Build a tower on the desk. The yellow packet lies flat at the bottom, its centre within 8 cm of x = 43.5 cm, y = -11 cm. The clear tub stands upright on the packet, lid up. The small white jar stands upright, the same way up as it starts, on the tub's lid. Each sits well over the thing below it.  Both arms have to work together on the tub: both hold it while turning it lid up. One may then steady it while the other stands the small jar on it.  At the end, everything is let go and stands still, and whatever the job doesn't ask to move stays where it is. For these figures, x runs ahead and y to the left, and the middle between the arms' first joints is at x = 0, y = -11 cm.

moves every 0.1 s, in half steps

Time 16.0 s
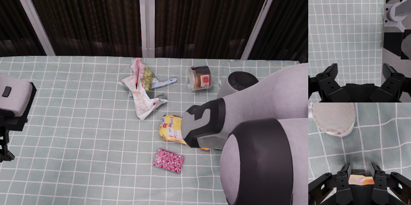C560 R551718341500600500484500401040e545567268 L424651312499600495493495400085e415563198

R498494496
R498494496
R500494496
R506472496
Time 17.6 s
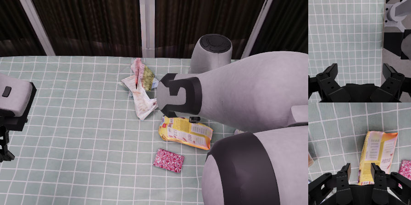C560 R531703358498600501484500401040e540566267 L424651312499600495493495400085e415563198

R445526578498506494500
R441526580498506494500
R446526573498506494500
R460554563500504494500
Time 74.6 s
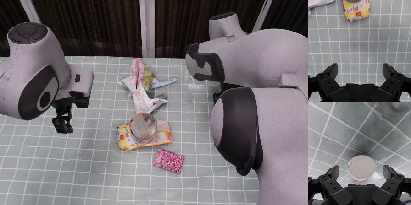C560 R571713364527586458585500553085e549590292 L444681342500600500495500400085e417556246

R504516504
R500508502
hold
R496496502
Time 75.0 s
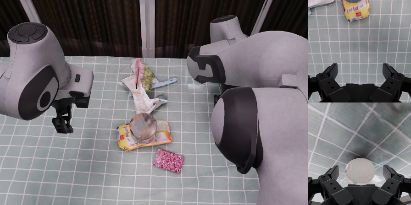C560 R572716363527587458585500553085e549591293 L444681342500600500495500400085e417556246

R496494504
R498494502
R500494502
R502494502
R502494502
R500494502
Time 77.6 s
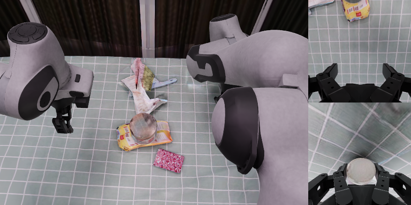C560 R571715364527587458585500553050e550591292 L444681342500600500495500400085e417556246

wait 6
R500476500504494508490
R500448502507490516490
R498408502514484527490
R496374496520482537490
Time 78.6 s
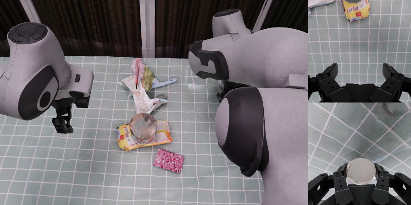C560 R572709366525589461581503558050e551587289 L444681342500600500495500400085e417556246

R483358487523482545490
R473356478525482549490
R454384471525482549490
R438412470525480549490
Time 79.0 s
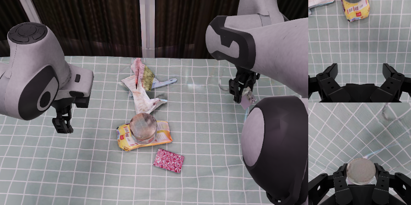C560 R570689366508596473572513568050e554574277 L444681342500600500495500400085e417556246

R424448467525480547490
R414470467525480547490
R406488468525480547490
R402494466525480545490
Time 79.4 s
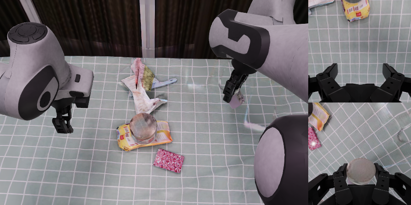C560 R558684363488598483559521578050e554567267 L444681342500600500495500400085e417556246

R400496466525480545490
R400494466527482542490
R430492472520488531490
R432490474520490531490
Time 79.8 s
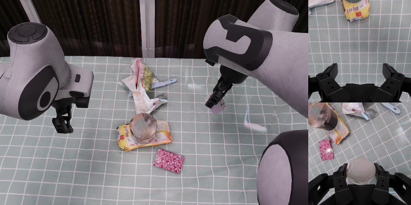C560 R544684359470595490546524586050e552564263 L444681342500600500495500400085e417556246

R426490475522488535490
R443490482518492527490
R436492478520490529490
R427490479522488533490
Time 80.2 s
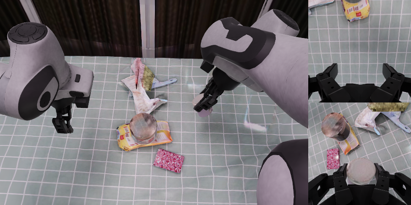C560 R534684356456590494535523591050e552563260 L444681342500600500495500400085e417556246

R441490484518492527490
R439492480520492527490
R431490480520490531490
R445490485518494525490
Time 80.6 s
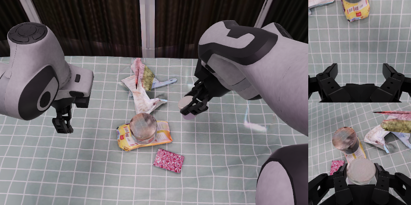C560 R523684354444583496524521595050e551563259 L444681342500600500495500400085e417556246

R439490482518492527490
R429488480520490533490
R445488483518492527490
R437490480518490529490
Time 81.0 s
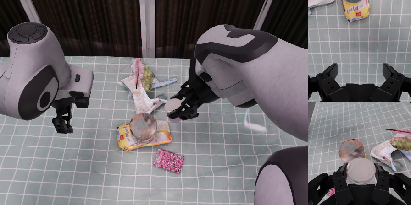C560 R514684351434575498514515598050e551563259 L444681342500600500495500400085e417556246

R431490480518488533490
R443488488516492529490
R439492494516492535490e665550508
R438494500518490537490e685570516
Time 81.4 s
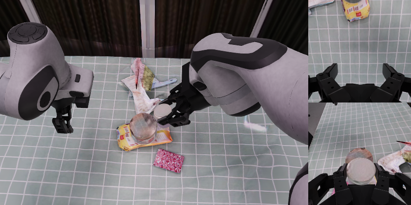C560 R506683346428569497507512599050e560564258 L444681342500600500495500400085e417556246

R438492506518490537490e686584522
R447490513516494535490
R453492513512496533490
R461496510510496527490e610578521
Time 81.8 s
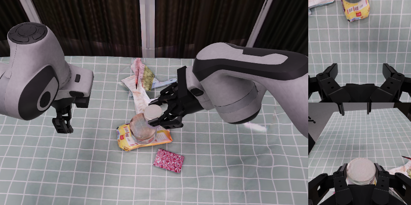C560 R499683346420559496500506600050e578572260 L444681342500600500495500400085e417556246

R468496506509498521490e595572516
R470492508509500517490
R474490508507500518490
R476492505505500516490e576568505
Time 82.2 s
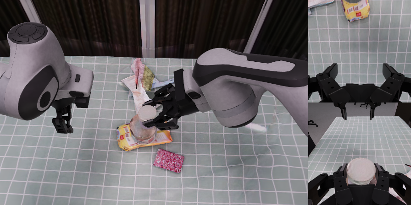C560 R495683345416555496496502600050e586578262 L444681342500600500495500400085e417556246

R478492503507500516490e576572505
R480490507505502514490
R485488509501506514490
R491488509499506512490e550548499
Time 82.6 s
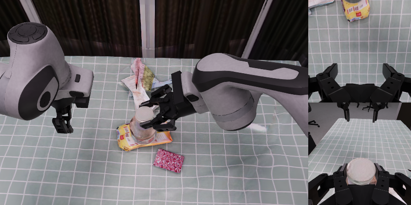C560 R493684345415552495494499600050e592584263 L444681342500600500495500400085e417556246

R495490508499506508490e538536496
R497488510498508506490
R497488510498508506490
R496490506498506506490
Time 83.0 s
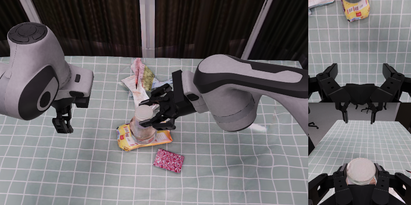C560 R492683346414551496495500600050e595586263 L444681342500600500495500400085e417556246

R498494502
hold
hold
hold
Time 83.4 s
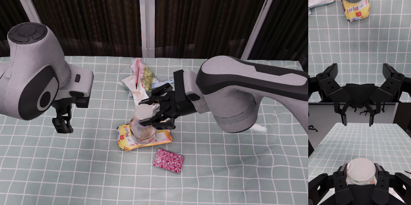C560 R492682346412548497497500600050e597588263 L444681342500600500495500400085e417556246

hold
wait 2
R500512500
R500522500
R500524500e518530507
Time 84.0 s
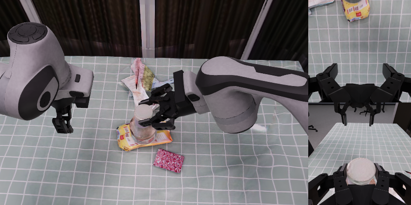C560 R492683346413549497497500600050e597589263 L444681342500600500495500400085e417556246

R500526500e527540510
R496524502
R494522502
R498520502e535554508
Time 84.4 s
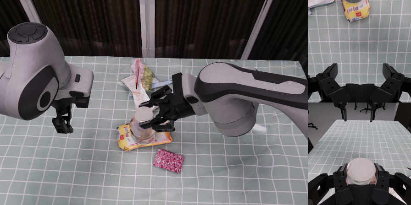C560 R492686346414550497496500600050e600593264 L444681342500600500495500400085e417556246

R498522502e534556506
R498522502
R498514502
R500512502
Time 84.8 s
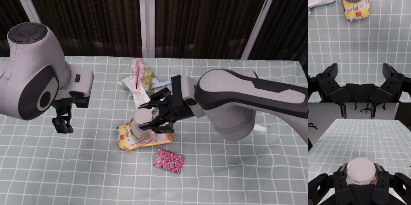C560 R492688346413550497496500600050e603598264 L444681342500600500495500400085e417556246

R502508502
R504506502
R504506502
R504506502
R504506502
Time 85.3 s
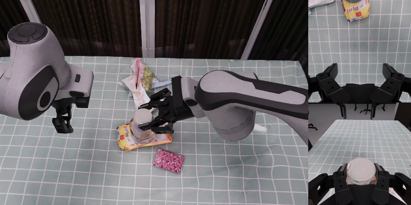C560 R492688346413549497497500600050e604599264 L444681342500600500495500400085e417556246

R504506502
R502504502
hold
hold
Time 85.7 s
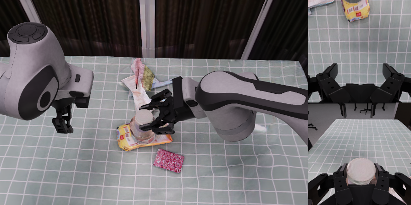C560 R492689346413549497497500600050e604600264 L444681342500600500495500400085e417556246

hold
hold
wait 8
R500500500500498500535
R500500500500498500535
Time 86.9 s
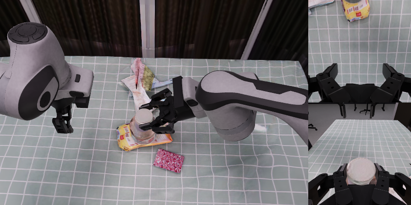C560 R492689346413549497497500600053e604600264 L444681342500600500495500400085e417556246

R500500500500500500535
R500500500500500500529
R500502500500500500516
hold
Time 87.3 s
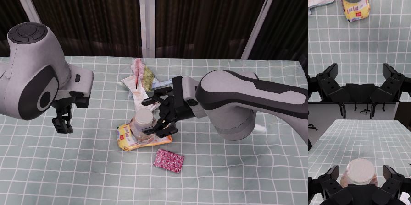C560 R492689346413549497497500600085e604600264 L444681342500600500495500400085e417556246

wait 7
R516490501
R534480500
R558466500
R578454499e536500432
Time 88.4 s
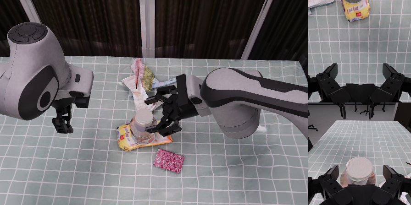C560 R496687347412548497496500600085e605600262 L444681342500600500495500400085e417556246

R586450497e539500425
R580452495
R562456494
R534470494
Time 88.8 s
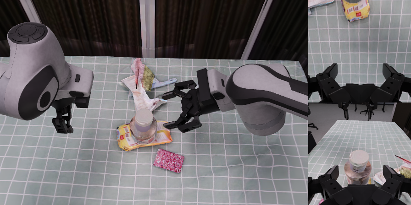C560 R508681347413549498496498600085e610599253 L444681342500600500495500400085e417556246

R522476495e520514471
R516478493e518516475
R516476495
R518474495
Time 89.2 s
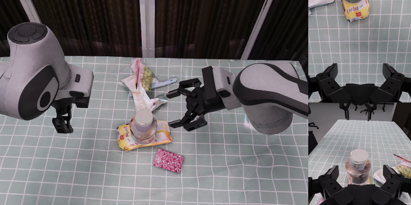C560 R511679347413549497496498600085e611600251 L444681342500600500495500400085e417556246

R520476495
R520478493
R520480493e514512475
R518480493e514514475
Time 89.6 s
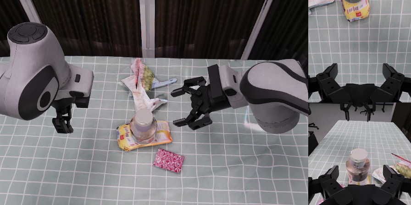C560 R514678348413549497496498600085e612601249 L444681342500600500495500400085e417556246

R510482493
R504484494
R499486492
R499488492
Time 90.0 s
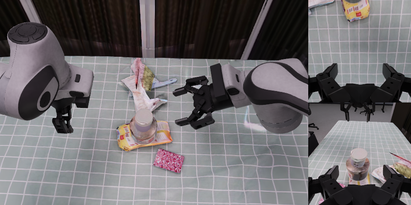C560 R515677348413549497496498600085e613602248 L444681342500600500495500400085e417556246

R499488492
R499490492
R500494494
R500498494
